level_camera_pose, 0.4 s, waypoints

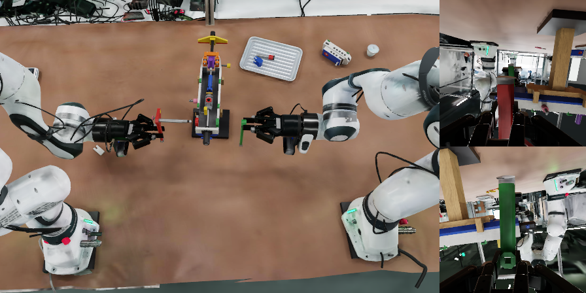R 92 966 543, -100 2 6, -6 -13 -99, 26. L -203 1036 548, 100 0 -4, 4 9 99, 24. Camera 1221, 0 90 43, 100 0 0
R523742386400502506494487401026 L449759387600500496504509599024

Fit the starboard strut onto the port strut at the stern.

R521741386400500505496490401000 L449759387600500496504510599000
